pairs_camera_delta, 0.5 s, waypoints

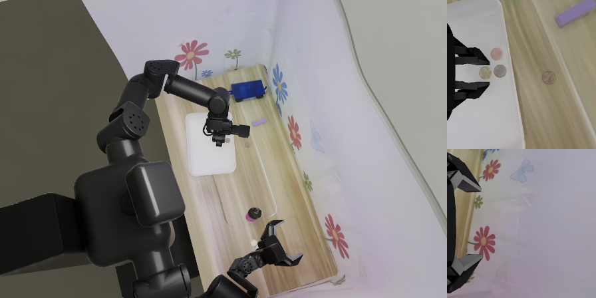R 231 280 1054, 83 -34 44, 46 86 -22, 107. L -17 -42 1488, 0 28 96, -11 95 -28, 33. Camera 1430, 0 -28 -96

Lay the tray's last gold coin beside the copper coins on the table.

R: position x=+0 y=+0 z=+0 rotation rx=-0.1 ry=-0.1 rz=+0.0 | L: position x=+0 y=-1 z=+2 rotation rx=-0.1 ry=-0.1 rz=+0.1 grip=-17
